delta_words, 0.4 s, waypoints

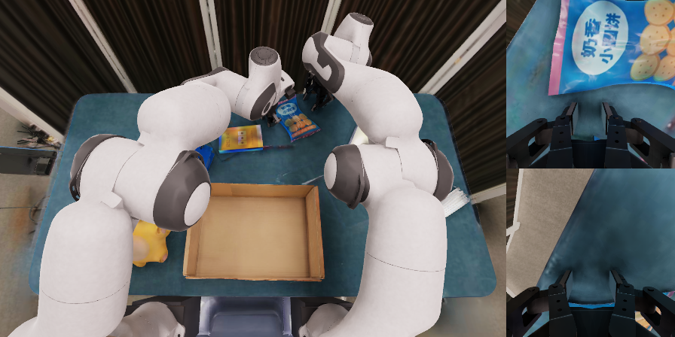R 215 855 592, -23 96 -14, 50 0 -86, 45. L 52 855 517, 7 100 5, 58 0 -81, 30. Camera 874, 0 93 36, 100 0 0

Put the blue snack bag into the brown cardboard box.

R left 2 tipaway 0 open 1 L right 4 up 2 away 2 tipaway 0 close 1
